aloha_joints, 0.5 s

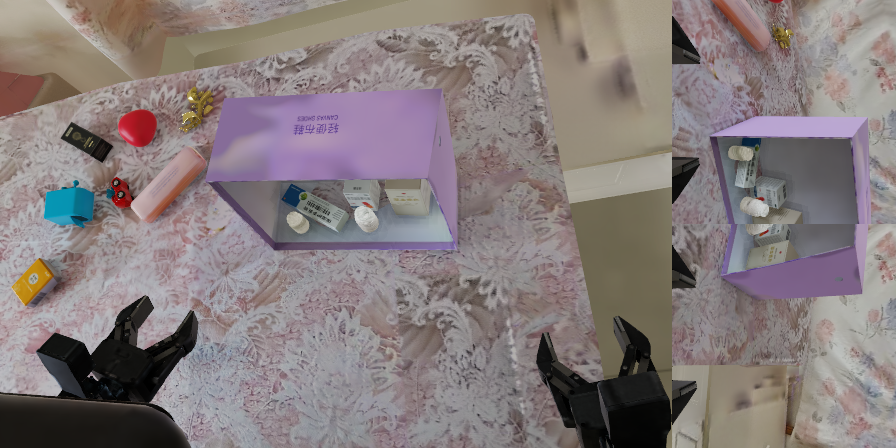R joints 21 -87 59 -129 -42 -31 -45, 252 -270 170, 85 23 -47, 26 -96 0, 69. L joints -28 84 -108 -126 43 -32 48, 262 257 158, 86 -22 -46, -24 -97 0, 70. Camera 155 -198 890, 29 28 -91, 8 -96 -27
[-0.482, 1.461, -1.878, -2.205, 0.755, -0.562, 0.842, 0.66, 0.370, -1.527, 1.022, -2.244, -0.740, -0.544, -0.778, 0.65]

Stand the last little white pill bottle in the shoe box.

[-0.483, 1.553, -1.888, -2.247, 0.759, -0.567, 0.777, 0.65, 0.370, -1.527, 1.022, -2.244, -0.740, -0.544, -0.778, 0.65]
